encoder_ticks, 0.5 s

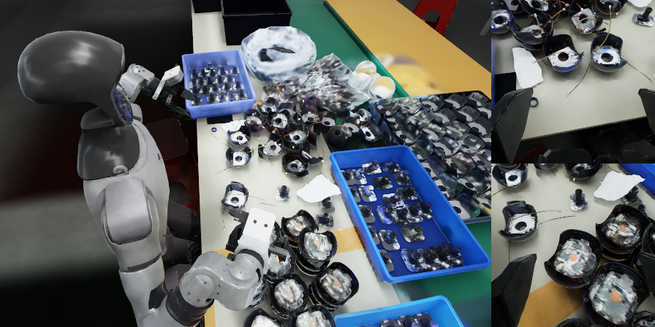R joints -6 -39 -33 -44 4 69 83, 225 -176 161, 52 64 -57, 77 -64 -1, 81. L joints 18 40 70 -48 -16 74 -81, 164 272 169, 74 -33 -59, -38 -92 3, 81. Camera 105 -407 697, 21 61 -77, 94 -33 0
1983,1609,1673,1542,2098,2828,2998,81,2255,2507,2846,1508,1866,2887,1123,81

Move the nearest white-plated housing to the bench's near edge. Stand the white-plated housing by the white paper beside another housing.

1767,1583,2041,1576,2042,2701,2975,81,2255,2507,2846,1508,1866,2888,1123,81
